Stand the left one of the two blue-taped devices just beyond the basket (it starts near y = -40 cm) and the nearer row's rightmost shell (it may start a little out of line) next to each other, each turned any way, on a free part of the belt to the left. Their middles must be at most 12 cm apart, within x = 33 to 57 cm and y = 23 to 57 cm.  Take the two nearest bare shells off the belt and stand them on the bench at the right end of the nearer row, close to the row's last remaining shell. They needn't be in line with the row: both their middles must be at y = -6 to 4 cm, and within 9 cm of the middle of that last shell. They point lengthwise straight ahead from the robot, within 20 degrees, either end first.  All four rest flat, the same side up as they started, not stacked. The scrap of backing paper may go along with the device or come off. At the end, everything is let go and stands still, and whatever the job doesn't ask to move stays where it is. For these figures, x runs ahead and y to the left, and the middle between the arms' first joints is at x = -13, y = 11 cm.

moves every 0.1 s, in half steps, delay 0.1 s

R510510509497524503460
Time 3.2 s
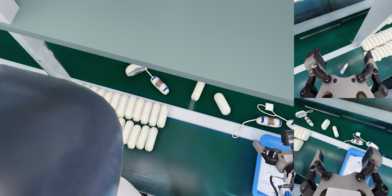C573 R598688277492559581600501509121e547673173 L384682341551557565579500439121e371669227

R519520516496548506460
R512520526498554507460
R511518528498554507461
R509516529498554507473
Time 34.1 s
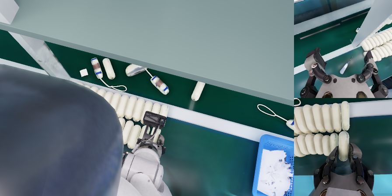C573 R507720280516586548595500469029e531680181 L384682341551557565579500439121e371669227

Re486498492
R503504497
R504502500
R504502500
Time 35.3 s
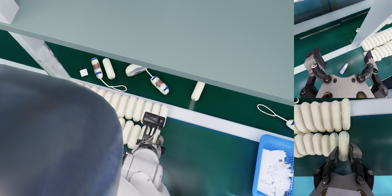C573 R507723280515586548595500469029e529680179 L384682341551557565579500439121e371669227

R502542499e452494475
R495534493498504505490
R496528495
R500518500
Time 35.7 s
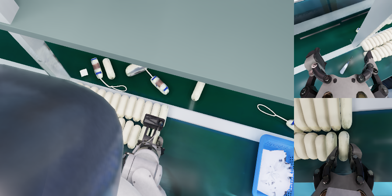C573 R507731280515587548595500469029e524679176 L384682341551557565579500439121e371669227

R499514498e474496493
R498506501e474496493
R497504497
hold
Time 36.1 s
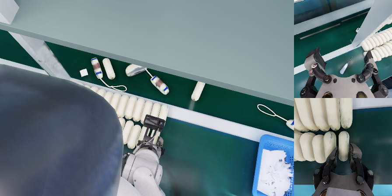C573 R507733280515587547595501469029e521678175 L384682341551557565579500439121e371669227

hold
R498500501500500500514
R498500501500500500510
R498500501500500500508
hold
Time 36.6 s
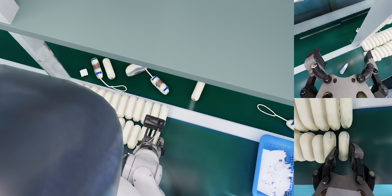C573 R507733280515587547595501468038e521678175 L384682341551557565579500439121e371669227

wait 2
R500488500
R500476500
R497456503
R498442507
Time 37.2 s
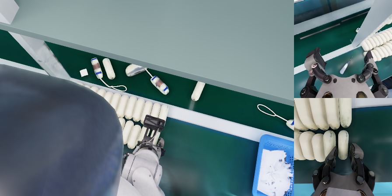C573 R507731279516587546595499468038e520679176 L384682341551557565579500439121e371669227

R522432535503502501500e472508523
R547428562503506501500e465516549
R575448587505510502500
R586470598507508502500
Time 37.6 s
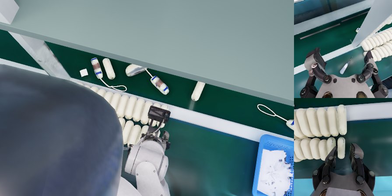C573 R513721286516588545595500467038e517680182 L384682341551557565579500439121e371669227

R595490599504510499500e497518595
R592494598501510497500e492512599
R586496598500510500500
R589496599500508500500
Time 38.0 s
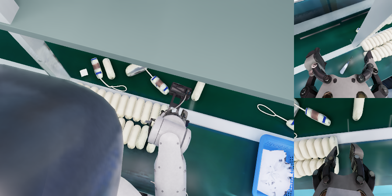C573 R530719305519587546593500463038e518684200 L384682341551557565579500439121e371669227

R590496598502508499500
R592496598502508499500e523486600
R577504580502508499500e516484584
R559510565501508502500
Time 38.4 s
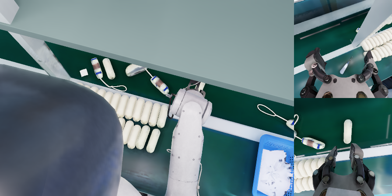C573 R547719324521587545591500458038e522683219 L384682341551557565579500439121e371669227

R534520539
R524518523
R512514508
R507504502
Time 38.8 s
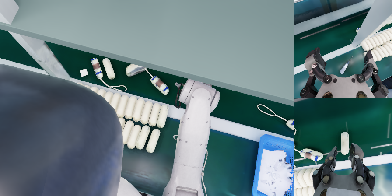C573 R553723331521587545590500456038e524681226 L384682341551557565579500439121e371669227

R504498500
R504498500
R504498500
R504498500
R504500499
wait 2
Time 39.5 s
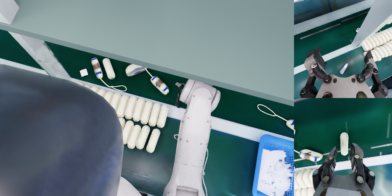C573 R553723331522587544590500456038e525680227 L384682341551557565579500439121e371669227

hold
R502512499502498499516
R504524499502498499516
R504536494499500498511
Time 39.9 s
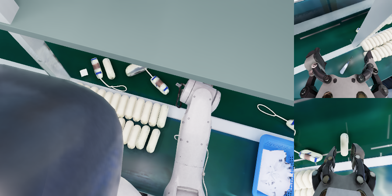C573 R554724332522586546590501457048e525681226 L384682341551557565579500439121e371669227

R500536496
R499534496
R497530499
R497526497
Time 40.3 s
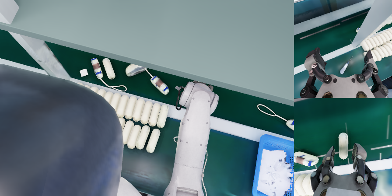C573 R555730331523586546590500457054e525681225 L384682341551557565579500439121e371669227

R497520497
R497512497
R496508500
R496504500
